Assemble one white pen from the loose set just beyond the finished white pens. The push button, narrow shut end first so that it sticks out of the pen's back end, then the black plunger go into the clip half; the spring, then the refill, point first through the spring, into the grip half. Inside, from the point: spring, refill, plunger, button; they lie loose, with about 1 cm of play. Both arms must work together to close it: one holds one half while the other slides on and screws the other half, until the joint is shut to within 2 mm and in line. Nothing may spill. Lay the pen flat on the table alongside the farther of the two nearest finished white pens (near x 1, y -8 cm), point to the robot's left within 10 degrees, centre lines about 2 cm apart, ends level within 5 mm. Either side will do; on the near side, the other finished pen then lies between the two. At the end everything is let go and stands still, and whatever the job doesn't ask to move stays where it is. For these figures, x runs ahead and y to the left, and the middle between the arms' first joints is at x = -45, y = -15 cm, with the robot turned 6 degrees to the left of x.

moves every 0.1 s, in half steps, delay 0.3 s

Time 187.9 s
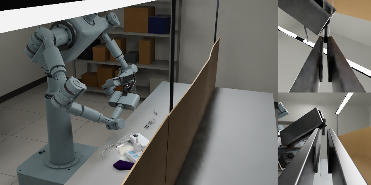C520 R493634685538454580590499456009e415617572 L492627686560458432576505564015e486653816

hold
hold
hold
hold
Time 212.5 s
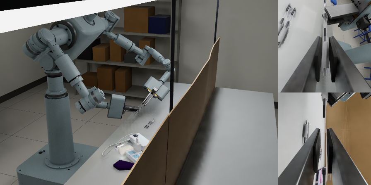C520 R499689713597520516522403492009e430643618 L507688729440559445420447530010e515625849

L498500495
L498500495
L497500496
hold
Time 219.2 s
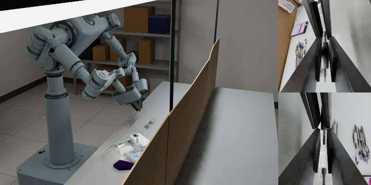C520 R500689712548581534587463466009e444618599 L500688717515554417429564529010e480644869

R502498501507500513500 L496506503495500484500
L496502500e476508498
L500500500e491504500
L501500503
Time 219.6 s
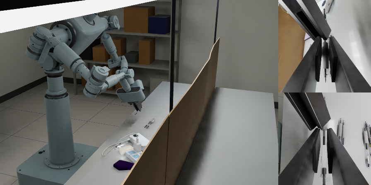C520 R500689712535585539591479464010e445614598 L500689717524543413444579524010e465650871

L502500505
L502500505
L501498503
L503498504
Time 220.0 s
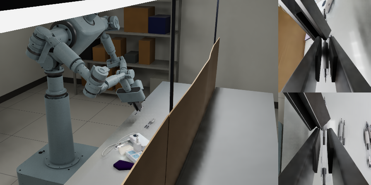C520 R500689712535585540591479464010e445614598 L500689717524543413444579524010e463650871

L503500504
L503500504
L502500505
L503500504
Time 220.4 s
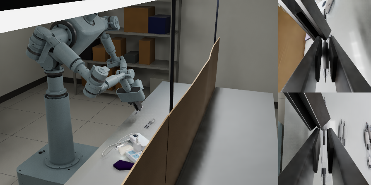C520 R500689712535585540591480464010e445614598 L500688717524543413444579523010e463650872

hold
hold
hold
hold
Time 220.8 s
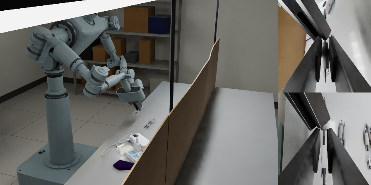C520 R500689713535584541591480464010e445614598 L500688718524542413444579523010e463650872

L500500500499500497514
L500500500500500500509
hold
hold
hold
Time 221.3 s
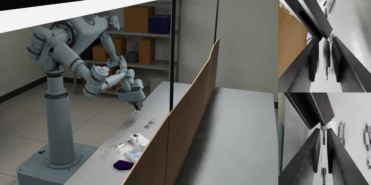C520 R500689713535585541591480464010e445614598 L501688718524543413444580524021e463650873

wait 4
L494494503
L488488505
L489482503500500500508
L491478504500500500508
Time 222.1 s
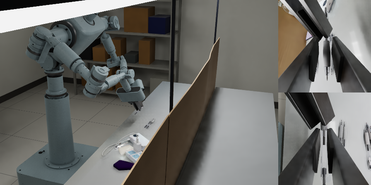C520 R500689713535585541591480464010e445614598 L500687718524542413444580523020e463649873

L495478502498500499516
L498480499500500500514
L500488500
L500496500
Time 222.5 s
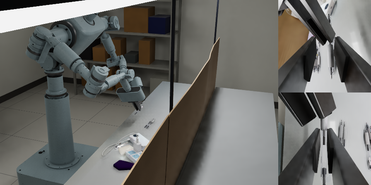C520 R500689713535585541591480464010e445614598 L498683719524542412445580523039e463649874

hold
hold
L510500519e501488519
L536498569e510454562
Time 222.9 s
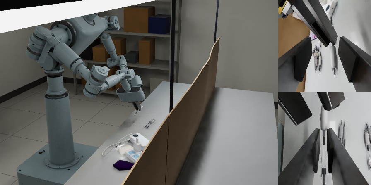C520 R500689713535585541591480464010e445614598 L498681719524542413444580523042e464646877

L559492618e519412603
L568480641e522384616
L561468628e517384600
L539474584e507418563
L515492535e503466524
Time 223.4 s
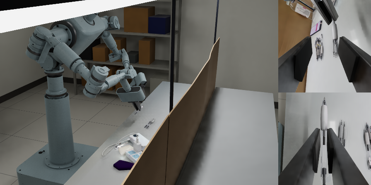C520 R500689713535585541591480464010e445614598 L508679740524542412444580523042e466634890

L503500506
hold
hold
hold
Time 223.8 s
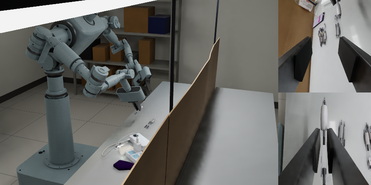C520 R500689713535585541591480464010e445614598 L513675751524543413444580524042e468622901

R504506497499500502500e504498502
R511522492498498508500e506496506
R521540486499496515500e510492507
R536548479502498517500e513486509
R551546473505500516500e515484510
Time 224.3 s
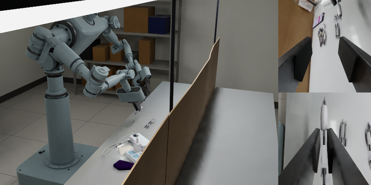C520 R500691712531586540592483465010e446614598 L513675751524543413444580524042e468622901

R564540466506502514500e518484512
R573530465508506511500e517484514
R576520464508508506500e514486512
R565512467506508501500e510490510
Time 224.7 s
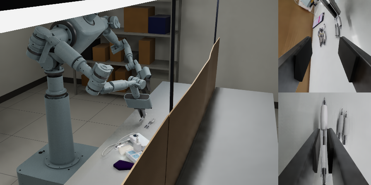C520 R508700708521588543594494466010e448612600 L513675751524543413444580524042e468622901

R541506479503506499500e506494506
R515502492e504496505
hold
hold
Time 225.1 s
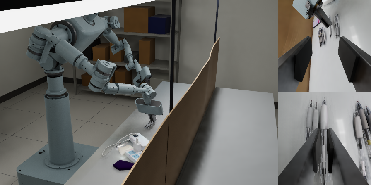C520 R523704700521586547592499461010e451609602 L513675751524543413444580524042e468622901

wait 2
R499502502503500499500
R499504506505502498500
R499506506505504498500
R498508504505502498500
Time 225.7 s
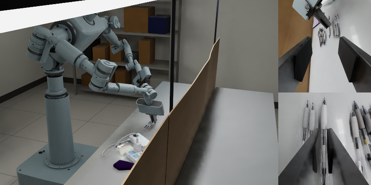C520 R524703701521585548592499462010e451609602 L513675751524543413444580524042e468622901

R498506504
R499506502
R501504503
R501504503
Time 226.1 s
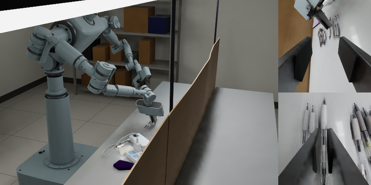C520 R523705702522584550592499460010e449611602 L513675751524543413444580524042e468622901

hold
R500504500
R500504500
R500504500
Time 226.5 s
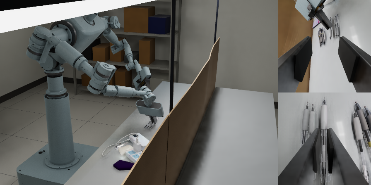C520 R524706702522584550592499460010e449611602 L513675751524543413444580524042e468622901

R500504500
R499506502
hold
R500502500
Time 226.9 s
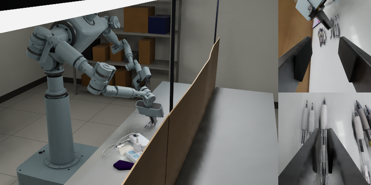C520 R524707702522584550592499460010e449612602 L513675751524543413444580524042e468622901

R500504500
R500504500
R500504500
hold
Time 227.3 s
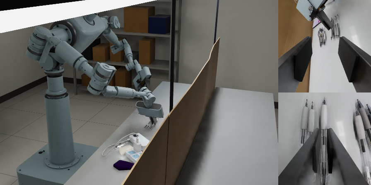C520 R524707702522584550592499460010e449612602 L513675751524543413444580524042e468622901

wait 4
R499502497
R496502495
R498502499
R504504502
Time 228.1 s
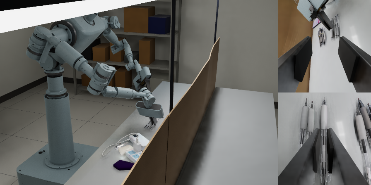C520 R523708702522584550592499460010e449613603 L513675751524543413444580524042e468622901

R502502501501502498514
hold
R497500501500500500493
R500500500500500500491
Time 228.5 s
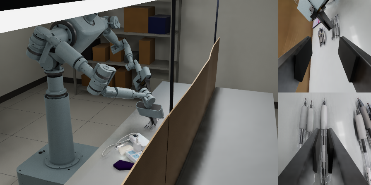C520 R524708702523583550591499459019e449613602 L513676751524543413444580524042e468622901

hold
hold
hold
hold
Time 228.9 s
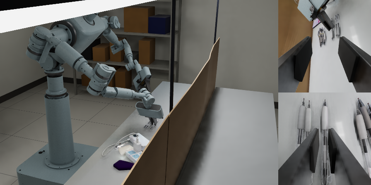C520 R524708702523583550591499459014e448613602 L513676751524543413444580524042e468622901

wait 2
R501490498
R500482496
R501478494
R499476497
R500474500
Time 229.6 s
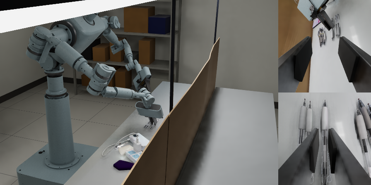C520 R523707702523583550591499459014e449612601 L513676751524543413444580524042e468622901

R501474498
R501472498
R502472501
R503484499
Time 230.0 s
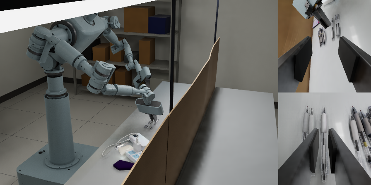C520 R523701702524583550591499459014e449609600 L513676751524543413444580524042e468622901

R501484498
R500476500
R502482501
R502482501500500500540
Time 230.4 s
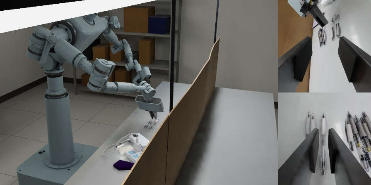C520 R523697701524583550591499459014e450607598 L513676751524543413444580524042e468622901

R502476501500500500540
R503484499500500500538
R501496498500500500518
hold
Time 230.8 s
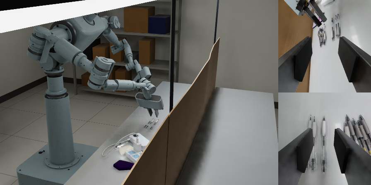C520 R524692702523583550591499459053e450604597 L513675751524543413444580524042e468622901

hold
hold
R511506501
R522512501
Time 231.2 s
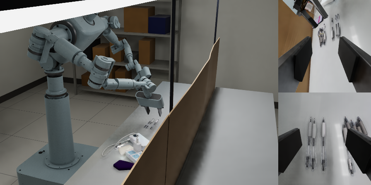C520 R524691702523583550591499459071e451604598 L513675751524543413444580524042e468622901

R522514501
R515510501
R506504501500500500495
R502500501500500500495
R500500500500500500491
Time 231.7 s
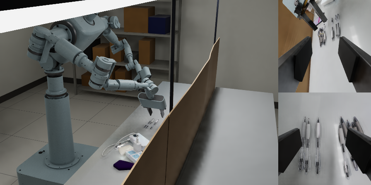C520 R528693701524583550591499459071e451605599 L513675751524543413444580524042e468622901

R500500500500500500491
R500500500500500500491
R500500500500500500491
R500500500500500500491
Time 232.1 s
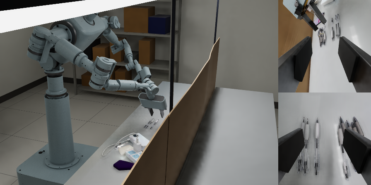C520 R528694701524583550591499459060e451605600 L513675751524543413444580524042e468622901

R500500500500500500491
R500500500500500500491
R500500500500500500491
R500500500500500500491
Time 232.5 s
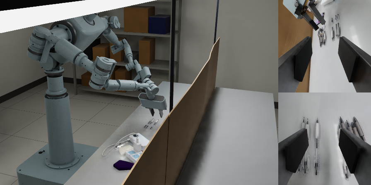C520 R528694701524583550591499459046e451605600 L513676751524543413444580524042e468622901

R500500500500500500491
R500500500500500500491
R500500500500500500491
R500500500500500500491
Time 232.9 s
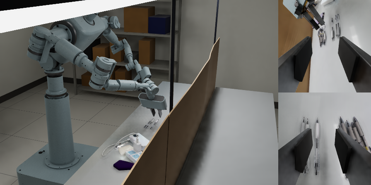C520 R528694701524583550591499459032e451605600 L513675751524543413444580524042e468622901

R500500500500500500491
R500500500500500500491
R500500500500500500492
R500500500500500500493
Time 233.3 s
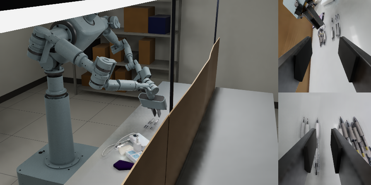C520 R528694701524583550591499459018e451605600 L513676751524543413444580524042e468622901

R500500500500500500495
R500500500500500500495
R500500500500500500495
hold
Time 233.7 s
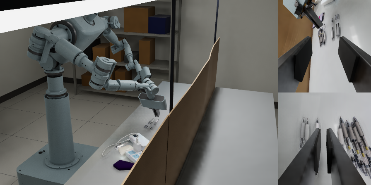C520 R528694701524583550591499459006e451605600 L513676751524543413444580524042e468622901

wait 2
R500510500500500500505
R502520501
R501524503
R500526500
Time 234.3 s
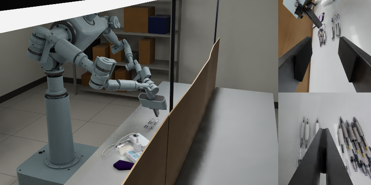C520 R528694701523583550591499459000e451606601 L513676751524543413444580524042e468622901

R500526500
R499524502
R497520501
R498516499
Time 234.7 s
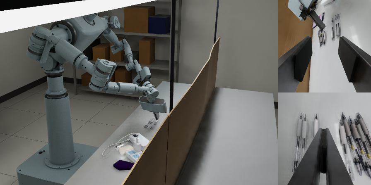C520 R528700701523583550591499459000e451609602 L513676751524543413444580524042e468622901

R500520500
R500524500
R499520502
R499514502
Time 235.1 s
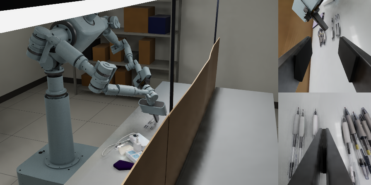C520 R528704701523583550591499459000e450611603 L513676751524543413444580524042e468622901

R500510500
R500506500
R499504502
R499504502
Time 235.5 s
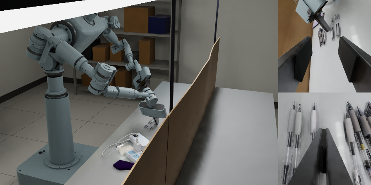C520 R528708701523583550591499459000e450613605 L513676751524543413444580524042e468622901

R495504497
R491504495
R494502499
R495500502
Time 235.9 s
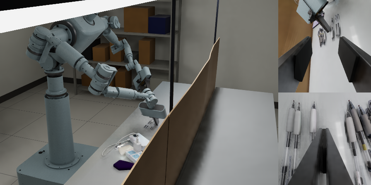C520 R528708702523583550591499459000e450614605 L513676751524543413444580524042e468622901

R495498502
R496498500
R497498501
R496500503
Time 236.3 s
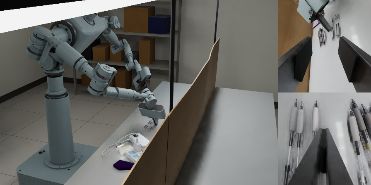C520 R527709702523583550591499459000e449614604 L513676751524543413444580524042e468622901

R497496501
R501490498
R501482498
R501476498
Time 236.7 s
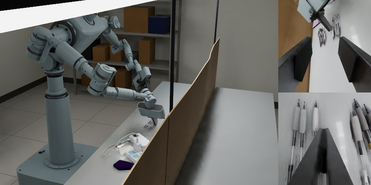C520 R526708702523583550591499459000e449613603 L513676751524543413444580524042e468622901

R501474498
R501474498
R502472501
R502472501
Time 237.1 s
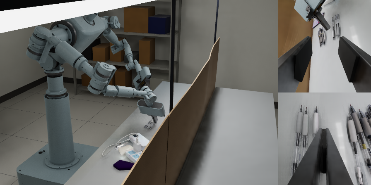C520 R526703702523583551591499459000e450611602 L513676751524543413444580524042e468622901

R501484498
R501484498
R500476500
R502484501
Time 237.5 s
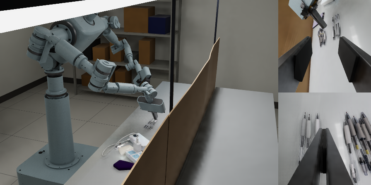C520 R526698702523583550591499459000e450608600 L513676751524543413444580524042e468622901

R494488503500500500540
R483484507500500500540
R482482508500500500540
R487488507500500500533
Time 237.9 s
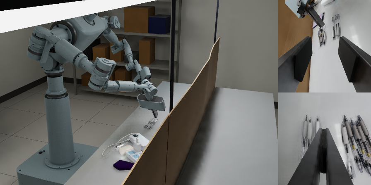C520 R525695702523583551591499459016e451606599 L513676751524543413444580524042e468622901

R496494503500500500517
hold
hold
hold
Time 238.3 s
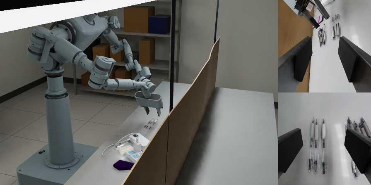C520 R523692704523583551591499459070e451604598 L513676751524543413444580524042e468622901

hold
hold
hold
hold
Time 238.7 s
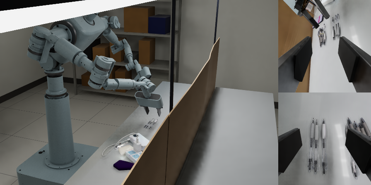C520 R523692704523583550591499459070e451604598 L513676751524543413444580524042e468622901

hold
hold
hold
hold
